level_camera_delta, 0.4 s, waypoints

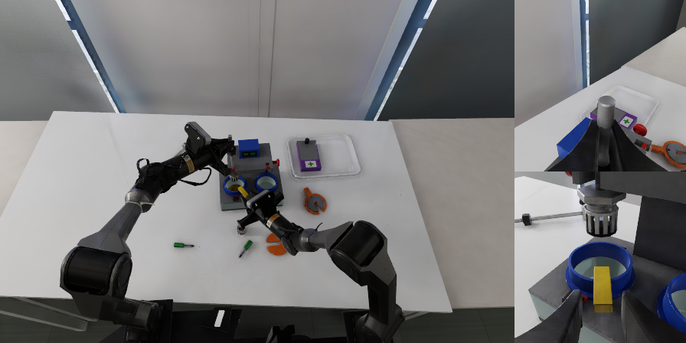R -19 863 466, -58 31 76, 79 0 61, 29. L -68 660 524, 74 20 64, 65 1 -76, 10. Camera 960, 1 84 55, 100 -1 0

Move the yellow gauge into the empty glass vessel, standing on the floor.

R490506515500499500501 L500499500500500500496
